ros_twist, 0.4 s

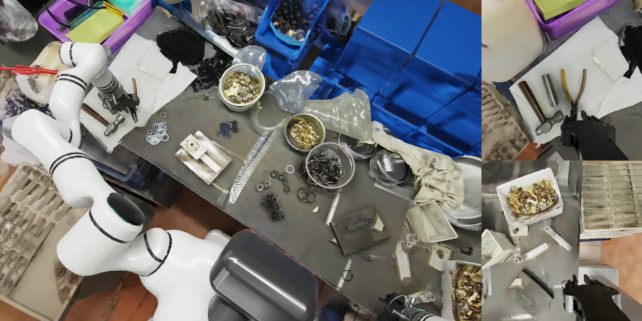R 166 -350 112, 0 0 -100, -100 -7 0, 25. L 254 593 44, 5 7 -100, 81 -58 0, 25. Camera 102 46 933, 22 15 -96, 55 -83 0

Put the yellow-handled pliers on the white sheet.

right_twist: {linear: {x: 0.000, y: 0.000, z: 0.000}, angular: {x: 0.00, y: 0.00, z: 0.00}}
right_gripper: {position: 0.025}
left_twist: {linear: {x: 0.006, y: -0.096, z: 0.149}, angular: {x: -0.15, y: 0.12, z: 0.01}}
left_gripper: {position: 0.050}
